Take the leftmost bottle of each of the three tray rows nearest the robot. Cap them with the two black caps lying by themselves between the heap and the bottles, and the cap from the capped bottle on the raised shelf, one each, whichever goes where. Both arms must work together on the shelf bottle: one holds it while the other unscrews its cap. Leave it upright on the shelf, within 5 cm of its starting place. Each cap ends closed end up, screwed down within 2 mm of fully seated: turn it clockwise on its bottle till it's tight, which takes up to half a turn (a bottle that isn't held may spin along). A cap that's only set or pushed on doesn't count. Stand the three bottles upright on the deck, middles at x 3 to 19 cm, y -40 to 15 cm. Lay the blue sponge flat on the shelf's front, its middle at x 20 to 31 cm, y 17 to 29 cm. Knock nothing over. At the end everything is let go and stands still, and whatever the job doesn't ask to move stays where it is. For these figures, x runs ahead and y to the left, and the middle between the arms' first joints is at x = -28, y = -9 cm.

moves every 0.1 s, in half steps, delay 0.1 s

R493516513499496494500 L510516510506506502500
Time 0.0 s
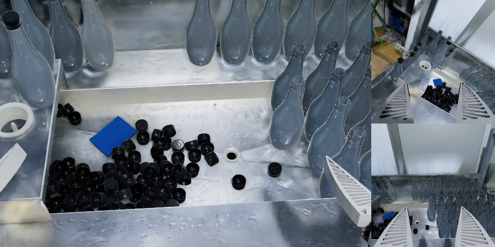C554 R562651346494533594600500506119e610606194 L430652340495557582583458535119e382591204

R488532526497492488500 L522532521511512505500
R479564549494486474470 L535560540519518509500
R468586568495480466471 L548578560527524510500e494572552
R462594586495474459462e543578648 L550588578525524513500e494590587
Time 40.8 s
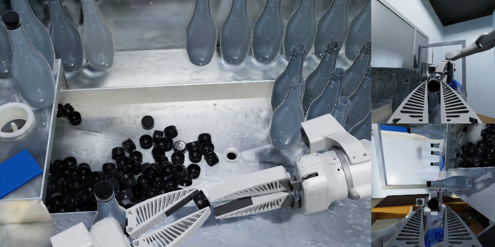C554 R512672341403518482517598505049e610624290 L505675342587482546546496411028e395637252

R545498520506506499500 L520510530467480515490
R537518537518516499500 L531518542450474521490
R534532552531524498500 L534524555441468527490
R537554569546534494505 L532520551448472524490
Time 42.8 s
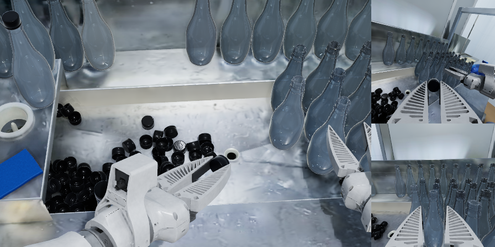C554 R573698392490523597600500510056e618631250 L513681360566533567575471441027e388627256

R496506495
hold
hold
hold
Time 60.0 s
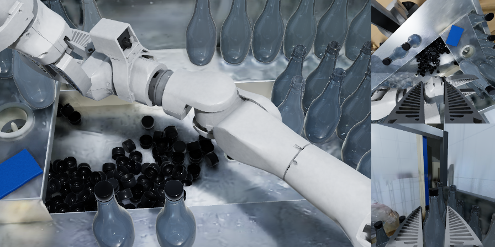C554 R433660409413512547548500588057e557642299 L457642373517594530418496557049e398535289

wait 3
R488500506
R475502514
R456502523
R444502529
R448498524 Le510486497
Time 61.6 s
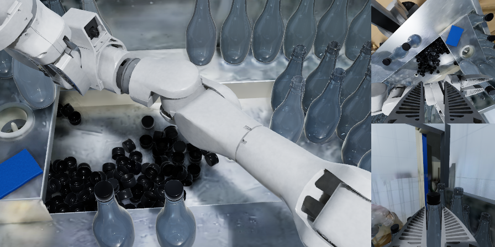C554 R420662416413512547548500588035e539634304 L457642373517594530418496556049e399533288

R500500500500500500467
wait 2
R503494500
R504486501
R517474490503498500490
R531464481506496499490 Le510486500
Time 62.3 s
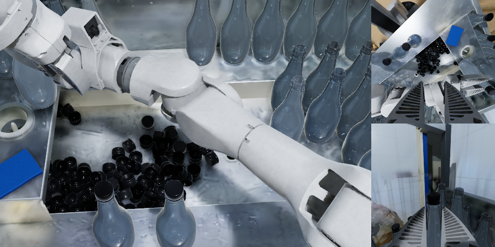C554 R421660415412513546546499589035e544636304 L457642373517594530418496557049e399532288

R562476456512492497490 Le511484498
R587490437517486493490 L502492504
R606512416523484489490
R609524401528484488490 L498504499
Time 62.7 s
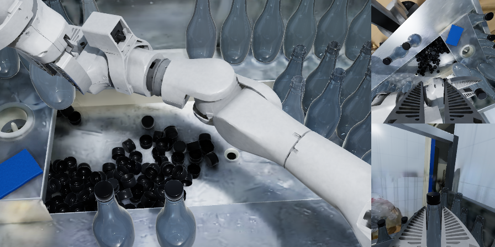C554 R436657404409512540538486591035e563641299 L457642373517594531418496557049e400531288

R591522405527488490490e609524436 L493502510498496503500
R573518420521492491490e585516441 L489500522498494506500
R543506447514496495490 L489496529500494507500
R524500470508498499490 L487500528497494508500
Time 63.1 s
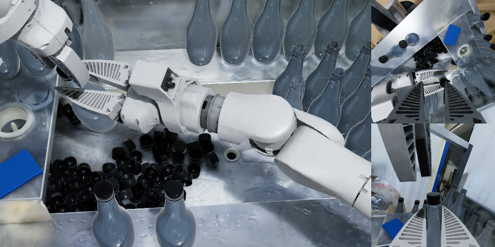C554 R450663387407514535530470591035e581645291 L456641378513594531416493554049e403530290

R510490493 L492502514
R503486500
R500486503 L501502496
R500486503 L501502496
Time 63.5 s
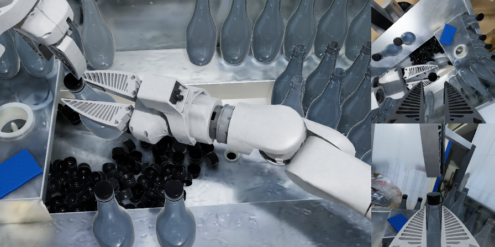C554 R451663386407514535530469590035e584645289 L454641380510595531416492553049e407529293

R500486503 L501502496
R499486504
R499490502
R500494500
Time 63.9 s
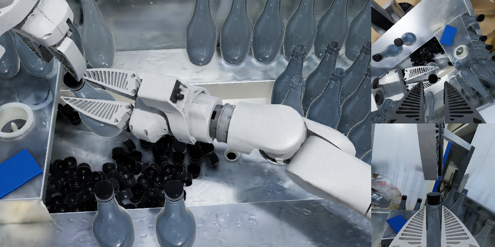C554 R451662386407513535530468590035e584645289 L454642379510595530415492553049e407529293

R500496500
hold
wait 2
L502510501
L502520504
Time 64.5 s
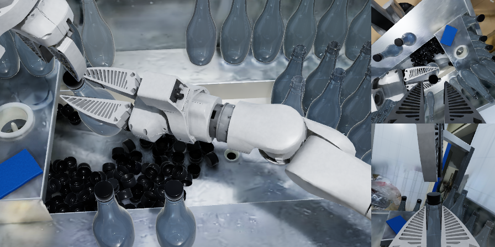C554 R451661386407512535530468590035e584645289 L454642379510595530415493553049e407529293

L504534508
L503542512503502500500
L502540511
L504536508
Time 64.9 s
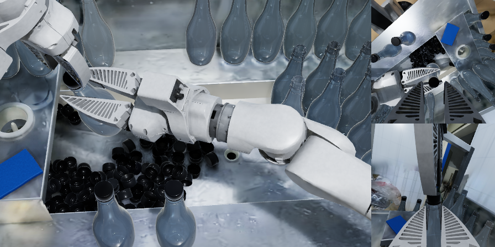C554 R451661386407512536530468590035e584645289 L455648381511595530416493553049e407532295

L503524507
L501514506
L499506504
L499504504
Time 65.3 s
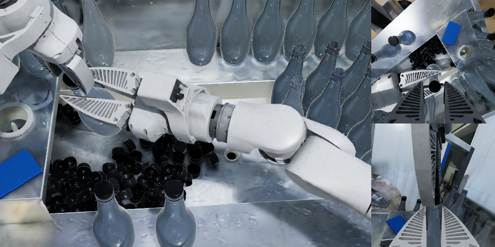C554 R451661386407512536530468590035e584645289 L456651381511595530416493553049e406533296

L499502504502500501495
L499502504502500501495
L499500504502500501489
L499500502502500501489
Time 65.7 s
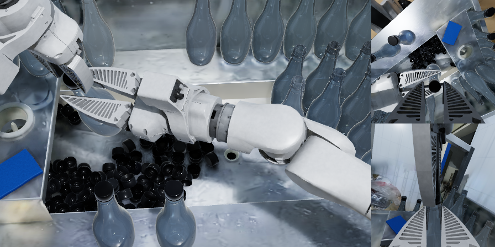C554 R451661386407512536530468590035e584645289 L456652381511595530416493553039e407533297

L499502502500500500489
L499500502500500500489
L500500500500500500489
L501500498500500500489
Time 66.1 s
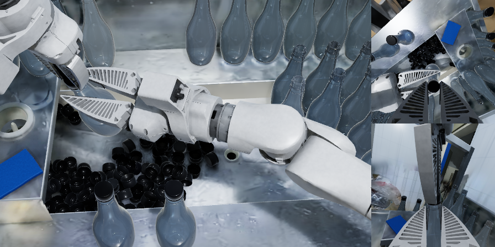C554 R451661386407512536530468590035e584645288 L455652382511595531416492553028e407534297

L501500498500500500495
L501500498500500500495
L501500498498498499495
L501500498498494499505
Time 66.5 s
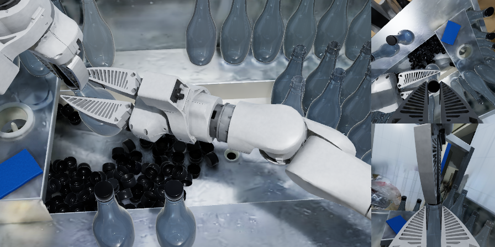C554 R451661386407512536530468590035e584645288 L455652382510595531416492553028e407533297

L500500500496474492500
L500500500495458486500
L500498503495436479500
L502498501492420474500
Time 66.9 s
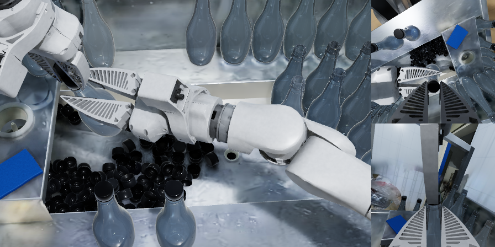C554 R451662386407513536530468590035e584645288 L455652382510595530403502526028e406534296

L500496503491414471500
L500496503491414471500e461524482
L499494502491412471500e459528482
L497498498491410471500
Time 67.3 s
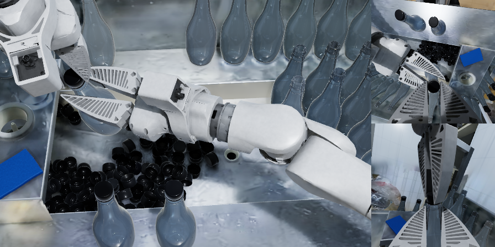C554 R451661386407512536531468590035e584645288 L455651382511595530409522464028e401536293

R498504499 L497498498491410471500
R498504499 L497496498491410471500
L497494498490414473500
L497496498490416473500
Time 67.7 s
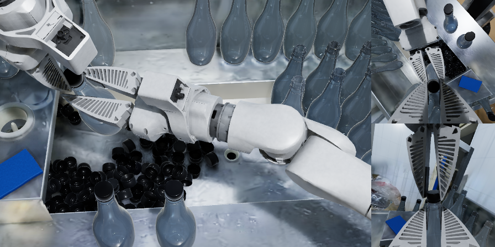C554 R451661386407512536531468590035e584645288 L455650381511595530455532417028e398538292

L495496496492430480500e494518508
L492496497493446485500e494520508
L495500496495470489500
L495500496498486496500
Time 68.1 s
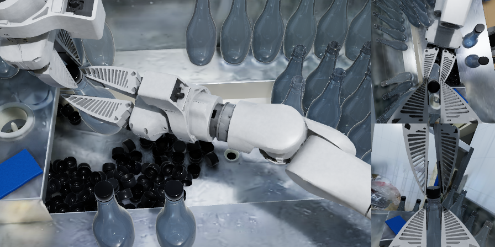C554 R451661386407512536531468590035e584645288 L455649380511595531492532405028e397540292

L497498498498494499500
hold
hold
hold
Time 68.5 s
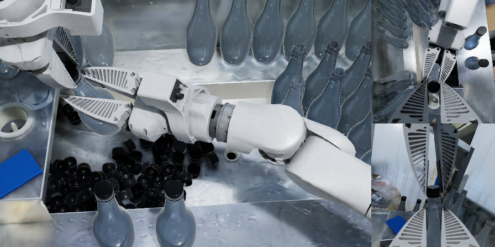C554 R451661386407512536530468590035e584645288 L455648380510595531496531405028e397540292

L498490496500500500490
L497478493
L495464489
L495454486
R489496519493500503490 L508466476500500497490
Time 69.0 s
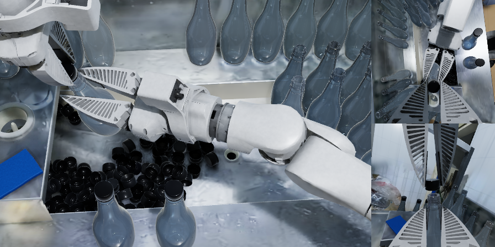C554 R451661386407512536530468590035e583645289 L454644378510595530496531405027e396539290

R477494535489502505490 L519480467497502493490
R451482568483506510490 L531504454494504488490
R431476588475508514490 L540516448492504487490
R409470597473512513490 L534518460494504491490
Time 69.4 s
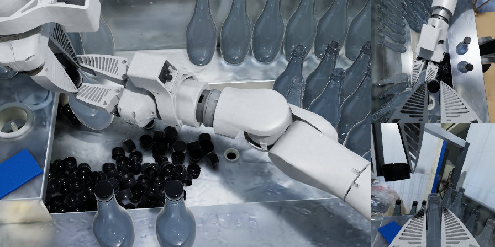C554 R443661398408512537535481592034e571643295 L460642369517595526496527404027e393539286

R397466598475516514490 L523514475496502492490
R404478578480518510490 L511508488e491516499
R413492558484516508490 L504502495
R440508531491510506490 L500504497
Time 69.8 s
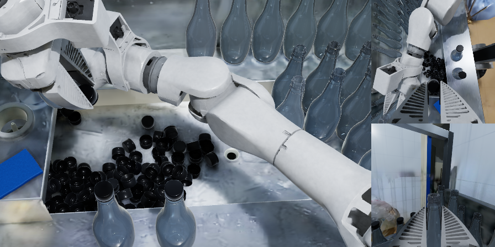C554 R426659414412513546546497589034e549639303 L463644366521595524496525403027e392541286

R467516515496506505490
R485512507
R493508500
R497502498
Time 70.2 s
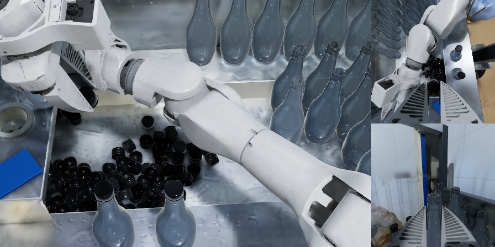C554 R422662417414512549549500587034e540636303 L463644366521595524496525403027e391541286

hold
hold
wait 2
R498500499501500498525
R498500499501500498525
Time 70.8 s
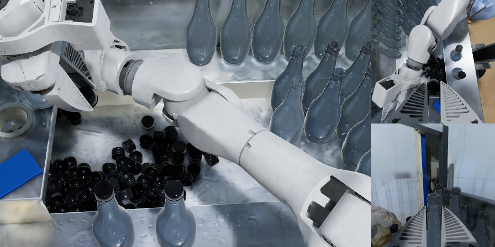C554 R422661417413512549549500587035e540635303 L463644366521595524496525403027e391541286

R501502498500500500523
R503506500498500499505
R506504499
R507504497
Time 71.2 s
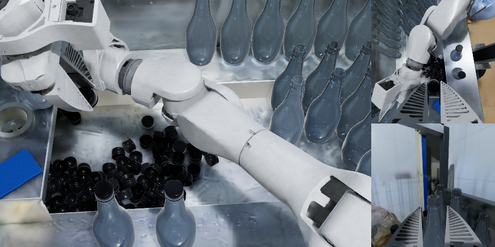C554 R421660416413511548548499587057e541636303 L463644366521595524496525403027e391541286

R524502488
R540502479
R571510470498504499500
R593516467497508500500
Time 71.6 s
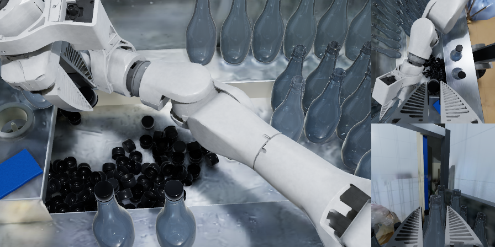C554 R428659412413511548549498587057e551641299 L463644366521595524496525403027e391541286

R616536466496516502500
R631550469498524503500
R640564468498528503500
R642566467498530503500
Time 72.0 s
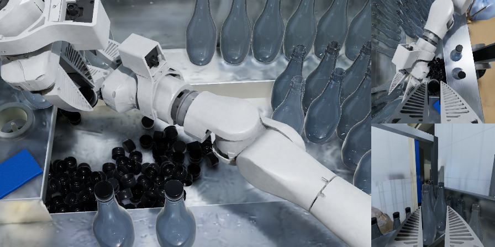C554 R452665407421509561561500579057e569650286 L463644366521595524496525403027e391541286

R642566467499530502500
R642566467500530503500e550522393
R643564470500530503500e538516397
R640568468498530503500
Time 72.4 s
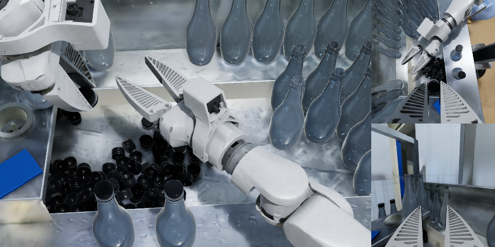C554 R481675403436506577577501564057e581654267 L463644366521595524496525403027e391541286

R639564475499530502500
R642560485498530499500
R646560497497532498500
R646560503495532496500
